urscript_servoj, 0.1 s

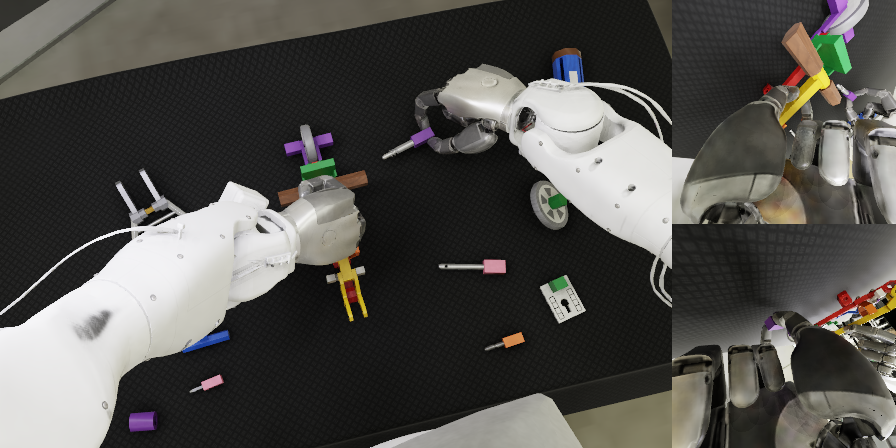R joints 64 -37 11 55 -101 2 16, 572 -161 42, 1 44 -90, -99 -14 -8, 12, tips -39 -86 192, -38 -106 193, -20 -77 100, 0 -78 94, 18 -84 82. L joints 110 -16 -59 86 -135 -33 -9, 475 12 84, 52 -14 -84, 1 -98 18, 11, tips -40 86 190, -40 106 191, -22 77 101, -3 78 96, 16 84 85. Camera 239 62 940, 25 -6 -97, -24 -97 0
servoj([1.1092, -0.6520, 0.1920, 0.9650, -1.7646, 0.0406, 0.2721]) # right
rq_move(222) # right
set_thumb([-0.039, -0.086, 0.192]) # right
set_index([-0.038, -0.106, 0.193]) # right
set_middle([-0.020, -0.077, 0.100]) # right
set_ring([0.000, -0.078, 0.094]) # right
set_little([0.018, -0.084, 0.082]) # right
servoj([1.9176, -0.2708, -1.0307, 1.5047, -2.3641, -0.5699, -0.1643]) # left
rq_move(225) # left
set_thumb([-0.040, 0.086, 0.190]) # left
set_index([-0.040, 0.106, 0.191]) # left
set_middle([-0.022, 0.077, 0.101]) # left
set_ring([-0.003, 0.078, 0.096]) # left
set_little([0.016, 0.084, 0.085]) # left

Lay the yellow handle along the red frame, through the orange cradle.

rq_move(255) # right
set_thumb([-0.039, -0.086, 0.193]) # right
servoj([1.9363, -0.2258, -1.0852, 1.5002, -2.3386, -0.6016, -0.2056]) # left
rq_move(255) # left
